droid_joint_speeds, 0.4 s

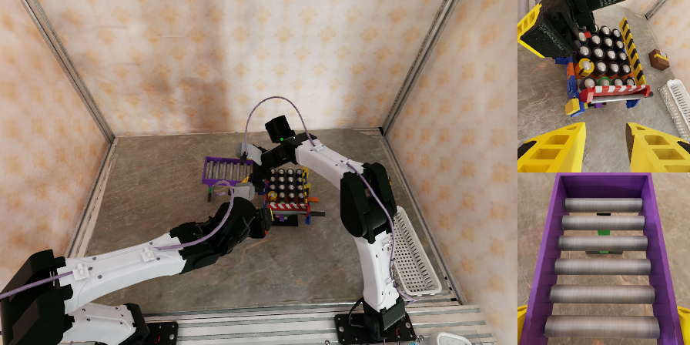R joints 26 125 105 -36 -40 -50, 432 25 144, 9 76 -64, 100 -6 7, 88. L joints -56 78 50 -6 -18 -46, 251 -15 198, 67 -52 -52, -27 -83 48, 32. Camera -119 16 833, 62 -4 -78, -5 -100 2

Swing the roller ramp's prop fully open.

[0.00, 0.01, -0.02, 0.03, 0.00, 0.00, 0.50, 0.00, 0.00, 0.00, 0.00, 0.00, 0.00, 0.66]
